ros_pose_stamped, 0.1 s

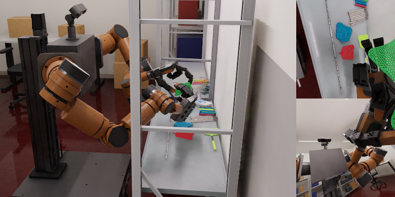R 489 -33 258, -56 63 54, 8 -61 79, 104, tips -95 -60 160, -143 -171 148, -119 -191 146, -37 -90 43, -19 -109 35. L 502 -9 273, 45 -35 -82, 81 55 21, 79, tips -91 65 156, -132 158 146, -96 166 152, -37 90 42, -19 109 34. Camera 508 -1777 851, -9 93 -34, 100 10 0
right_pose: {position: {x: 0.4891, y: -0.0329, z: 0.2579}, orientation: {x: 0.247, y: -0.412, z: -0.861, w: 0.164}}
right_gripper: {position: 0.1041}
right_thumb: {thumb_x: -0.0952, thumb_y: -0.0598, thumb_z: 0.1599}
right_index: {index_x: -0.1433, index_y: -0.1706, index_z: 0.1479}
right_middle: {middle_x: -0.1188, middle_y: -0.1914, middle_z: 0.1459}
right_ring: {ring_x: -0.0366, ring_y: -0.0899, ring_z: 0.0434}
right_little: {little_x: -0.0189, little_y: -0.1091, little_z: 0.0351}
left_pose: {position: {x: 0.5017, y: -0.0091, z: 0.2727}, orientation: {x: 0.475, y: 0.828, z: -0.043, w: 0.295}}
left_gripper: {position: 0.0787}
left_thumb: {thumb_x: -0.0912, thumb_y: 0.0652, thumb_z: 0.1557}
left_index: {index_x: -0.1321, index_y: 0.1579, index_z: 0.1465}
left_middle: {middle_x: -0.0964, middle_y: 0.1663, middle_z: 0.1521}
left_ring: {ring_x: -0.0368, ring_y: 0.0903, ring_z: 0.0424}
left_little: {little_x: -0.0186, little_y: 0.1092, little_z: 0.0340}

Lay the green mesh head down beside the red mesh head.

right_pose: {position: {x: 0.4890, y: -0.0330, z: 0.2556}, orientation: {x: 0.248, y: -0.418, z: -0.859, w: 0.160}}
right_gripper: {position: 0.0887}
right_index: {index_x: -0.1389, index_y: -0.1658, index_z: 0.1492}
right_middle: {middle_x: -0.1070, middle_y: -0.1780, middle_z: 0.1502}
right_ring: {ring_x: -0.0371, ring_y: -0.0903, ring_z: 0.0428}
right_little: {little_x: -0.0190, little_y: -0.1093, little_z: 0.0350}
left_pose: {position: {x: 0.5017, y: -0.0094, z: 0.2727}, orientation: {x: 0.475, y: 0.828, z: -0.042, w: 0.295}}
left_gripper: {position: 0.0770}
left_thumb: {thumb_x: -0.0911, thumb_y: 0.0648, thumb_z: 0.1561}
left_index: {index_x: -0.1323, index_y: 0.1582, index_z: 0.1468}
left_middle: {middle_x: -0.0961, middle_y: 0.1660, middle_z: 0.1522}
left_ring: {ring_x: -0.0366, ring_y: 0.0903, ring_z: 0.0431}
